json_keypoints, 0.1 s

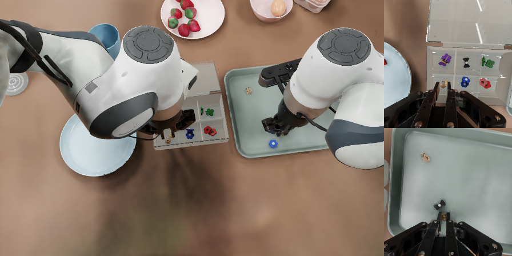R 359 -177 17, 0 0 -100, 15 -99 0, 13. L 381 105 39, 0 0 -100, 4 -100 0, 21. Camera 110 74 750, 36 -4 -93, -13 -99 -1
{"right": {"points": [359.2, -176.4, 136.6, 356.4, -160.4, 16.6, 361.4, -193.0, 16.6]}, "left": {"points": [381.4, 104.0, 159.3, 382.2, 83.9, 39.2, 380.6, 125.2, 39.4]}}

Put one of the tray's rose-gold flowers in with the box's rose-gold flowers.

{"right": {"points": [358.9, -176.3, 136.6, 357.2, -166.6, 16.6, 360.3, -186.4, 16.6]}, "left": {"points": [381.2, 108.9, 177.2, 381.0, 84.5, 57.2, 379.9, 133.1, 57.2]}}
